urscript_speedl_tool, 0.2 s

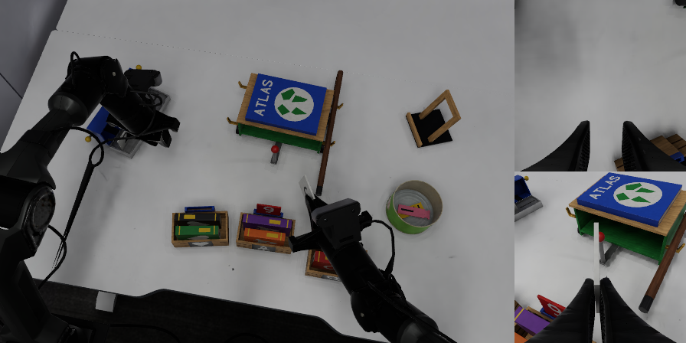R 97 774 263, -35 42 84, 93 10 34, 2. L -193 825 412, 27 96 -3, 94 -27 -22, 22. Camera 944, 0 92 38, 100 0 0

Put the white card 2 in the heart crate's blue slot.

speedl(in_tool([-0.009, 0.033, 0.010, -0.09, -0.14, 0.40]), a=5) # right
rq_move(255) # right
speedl(in_tool([0.033, -0.136, 0.017, 0.30, -0.07, 0.28]), a=5) # left
rq_move(197) # left
